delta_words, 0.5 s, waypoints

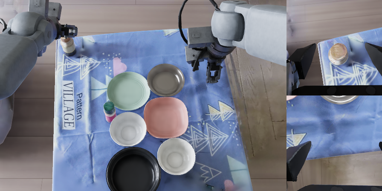R 191 907 533, -3 98 20, -5 -20 98, 98. L -258 904 671, 5 79 61, 100 1 -10, 77. Camera 1035, 0 90 43, 100 0 0

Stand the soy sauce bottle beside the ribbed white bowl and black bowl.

R right 0 L down 82 tipnear 8 open 1
